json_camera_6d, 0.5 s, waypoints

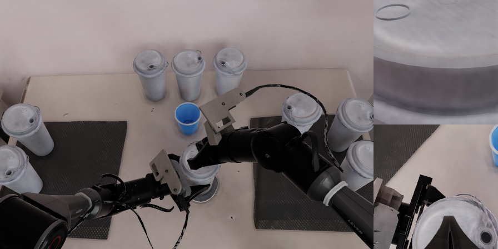R 31 48 725, -50 6 86, 77 -42 48, 0. L 26 119 830, 87 -14 48, 41 76 -50, 69. Camera 848, -3 -51 -86
{"right": {"position": [0.031, 0.048, 0.725], "rotation": [-0.395, -0.905, -0.161, 0.772, -0.422, 0.476], "gripper": 0.000}, "left": {"position": [0.026, 0.119, 0.830], "rotation": [0.296, -0.629, -0.719, 0.405, 0.765, -0.501], "gripper": 0.069}}

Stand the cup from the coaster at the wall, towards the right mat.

{"right": {"position": [0.031, 0.049, 0.725], "rotation": [-0.393, -0.905, -0.165, 0.772, -0.422, 0.475], "gripper": 0.087}, "left": {"position": [0.021, 0.121, 0.827], "rotation": [0.302, -0.621, -0.724, 0.399, 0.772, -0.495], "gripper": 0.094}}
